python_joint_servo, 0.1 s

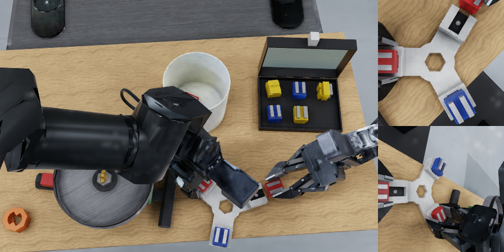R joints -26 -42 55 -56 -17 -34 70, 336 -202 56, -21 79 -57, 97 25 -1, 28. L joints -74 3 -123 -75 18 21 -44, 357 -55 33, -12 -13 -98, -70 71 -1, 40. Camera 121 -14 895, 39 -3 -92, -7 -100 0
right.servo_j([-0.461, -0.740, 0.959, -0.969, -0.288, -0.593, 1.223])
right.gripper.move(0.028)
left.servo_j([-1.292, 0.060, -2.148, -1.305, 0.313, 0.369, -0.769])
left.gripper.move(0.040)

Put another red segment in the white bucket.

right.servo_j([-0.468, -0.731, 0.954, -0.926, -0.296, -0.622, 1.241])
right.gripper.move(0.000)
left.servo_j([-1.290, 0.057, -2.149, -1.303, 0.314, 0.366, -0.774])
left.gripper.move(0.001)
